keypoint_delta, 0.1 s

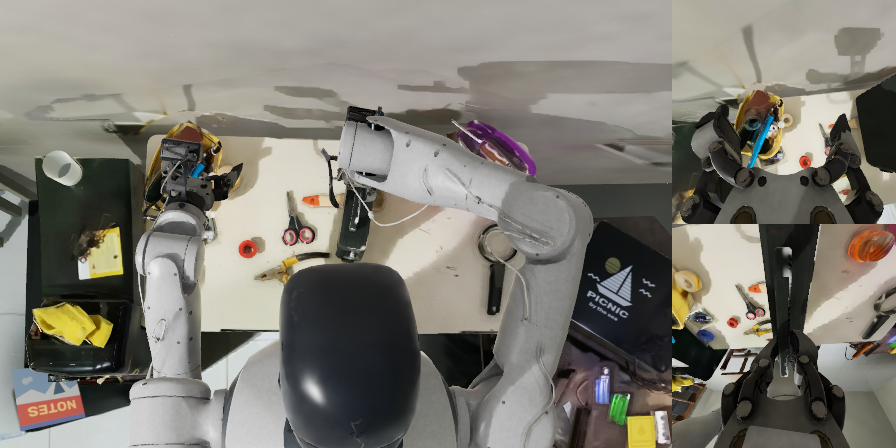R 45 1546 332, -5 100 -2, 99 5 -15, 14. L -242 1511 374, 12 57 81, 99 -2 -13, 121. Camera 1758, 0 99 17, 100 0 0

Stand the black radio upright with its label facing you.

R491495516521501513489499505
